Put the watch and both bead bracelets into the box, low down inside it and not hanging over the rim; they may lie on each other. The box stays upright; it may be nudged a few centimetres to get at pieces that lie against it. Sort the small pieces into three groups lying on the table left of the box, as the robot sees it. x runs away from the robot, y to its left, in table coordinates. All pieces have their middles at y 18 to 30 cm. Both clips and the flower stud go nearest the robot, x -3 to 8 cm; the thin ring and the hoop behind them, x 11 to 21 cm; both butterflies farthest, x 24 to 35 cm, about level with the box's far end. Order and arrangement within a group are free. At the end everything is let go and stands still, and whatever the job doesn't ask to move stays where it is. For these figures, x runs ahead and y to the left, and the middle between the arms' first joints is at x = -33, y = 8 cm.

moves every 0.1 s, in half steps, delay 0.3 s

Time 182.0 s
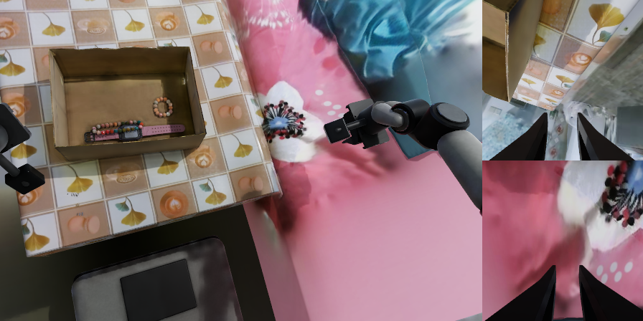C568 R611659316499600499465500594021e614567236 L436660306488581557418524449025e426569208

L499504496
hold
hold
hold
hold
hold
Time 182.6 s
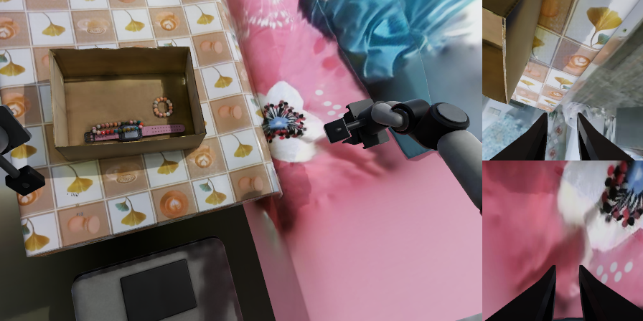C568 R611659316499600499465500594021e614567236 L436661305488582557418524448025e426569208

hold
hold
hold
hold
hold
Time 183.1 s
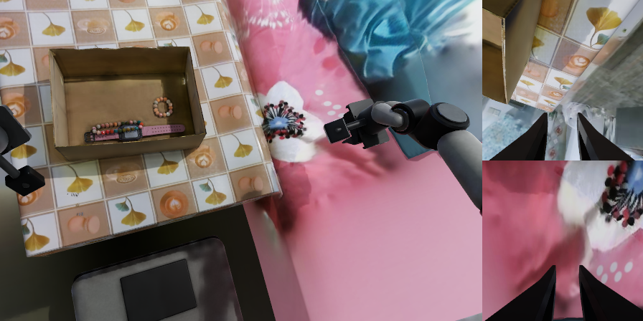C568 R611659316499600499465500594021e614567236 L436661305488582557418524448025e426569208

hold
hold
hold
hold
hold
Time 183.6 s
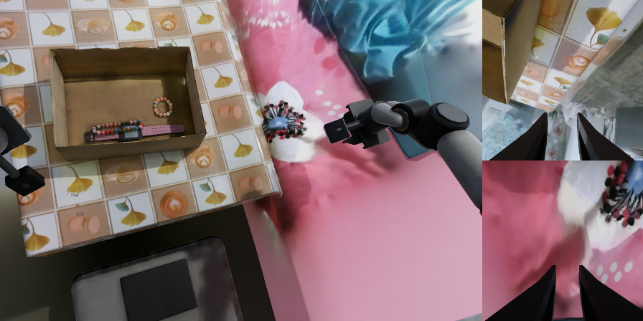C568 R611659316499600499465500594021e614567236 L436661305488582557418524448025e426569207

done
